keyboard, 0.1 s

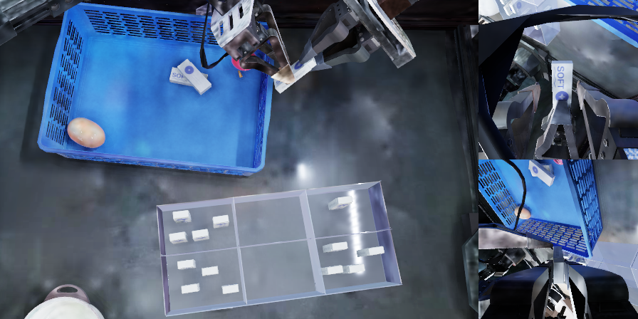R 115 544 272, -69 66 -30, 72 58 -39, 8. L 83 545 261, 71 57 -40, -1 58 82, 39. Camera 729, 4 97 24, 100 -4 0

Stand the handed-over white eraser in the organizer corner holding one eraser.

R> d7 r9 w3 i2 q1 x8 L> a7 r3 s9 k2 q2 j3 z2
